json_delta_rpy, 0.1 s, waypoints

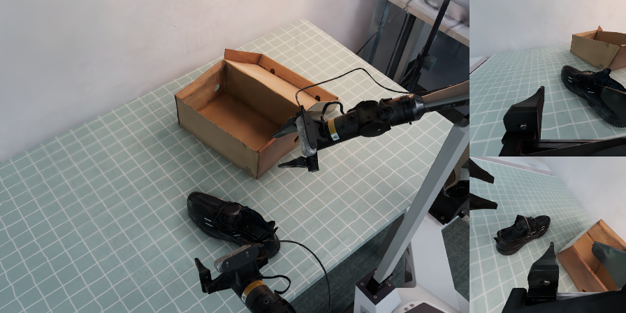R 279 33 205, 55 60 -58, 84 -42 35, 70. L 176 284 132, 93 -6 -37, -10 -99 -10, 100. Camera -192 521 1042, 49 -37 -79, -60 -80 0

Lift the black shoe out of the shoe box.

{"right": {"position": {"x": -3.8, "y": 35.0, "z": -2.5}, "rotation": {"roll": -0.4, "pitch": -1.4, "yaw": 4.4}, "grip": 0.65}}
